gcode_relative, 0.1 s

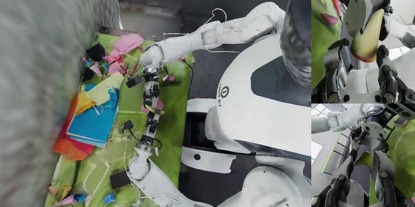R 350 13 180, -14 99 -3, 63 7 -77, 32. L 325 29 158, -17 -98 4, -23 8 97, 44. Camera 304 177 869, 4 -26 -97, -99 -14 0

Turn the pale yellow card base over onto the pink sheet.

T1 G91 G1 X-0.6 Y0.9 Z1.0 A0.1 B0.0 C0.2 S17.7
T2 G91 G1 X0.0 Y0.0 Z0.0 A0.0 B0.0 C0.0 S37.5
